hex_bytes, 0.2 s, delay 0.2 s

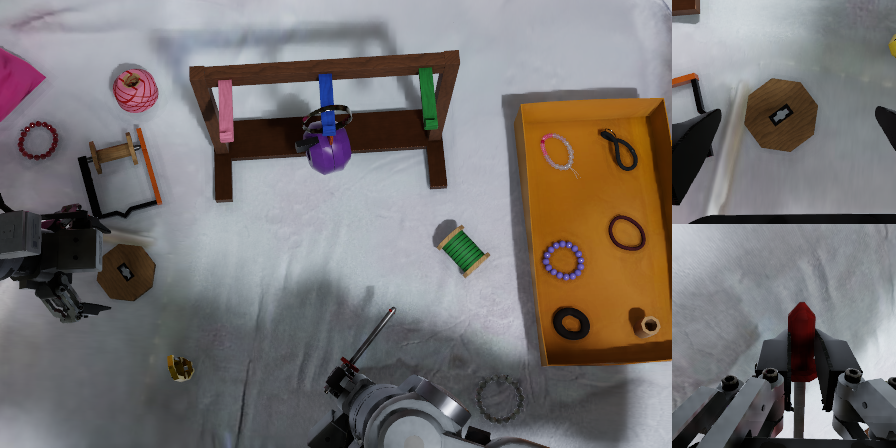R 5 1169 183, -24 90 37, -74 -41 53, 16. L -288 1118 311, 44 89 12, 5 11 -99, 97. Camera 1229, 0 95 32, 100 0 0

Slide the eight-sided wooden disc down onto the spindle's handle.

7C984980770D79F67BFFF7767CE81F7C17F38A4015
